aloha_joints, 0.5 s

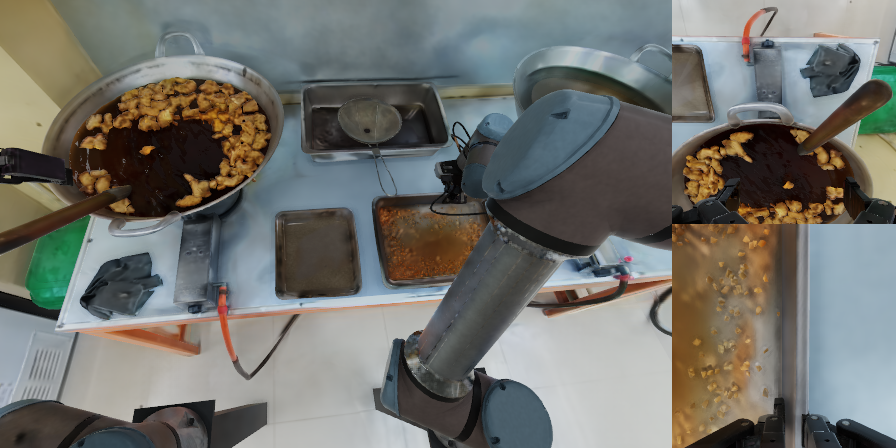R joints 62 -61 111 -142 -88 63, 565 -446 68, 3 0 -100, 100 -1 3, 13. L joints 72 -127 113 -102 -82 -15, 370 365 503, 46 0 -89, 0 100 0, 88. Camera 80 -6 856, 47 -9 -88, -10 -99 5
[1.254, -2.210, 1.969, -1.776, -1.423, -0.268, 1.00, 1.087, -1.058, 1.937, -2.476, -1.544, 1.104, 0.15]

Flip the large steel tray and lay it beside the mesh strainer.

[1.254, -2.210, 1.969, -1.776, -1.423, -0.268, 1.00, 1.098, -0.999, 1.915, -2.516, -1.543, 1.113, 0.00]
